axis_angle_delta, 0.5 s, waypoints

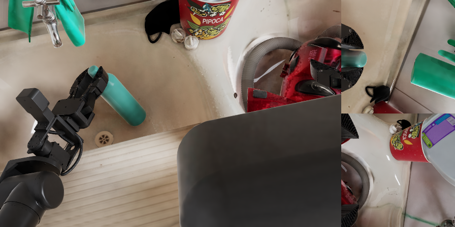R 372 -333 140, 79 22 -57, 26 -96 -1, 105. L 540 156 -17, 83 -52 -18, -39 -79 47, 30. Camera 55 86 751, 39 -10 -91, -25 -97 0

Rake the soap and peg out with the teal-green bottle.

left position: 0.2 -1.6 1.6; rotation: 0.29 -0.31 -0.90 10.0; gripper: 0.0
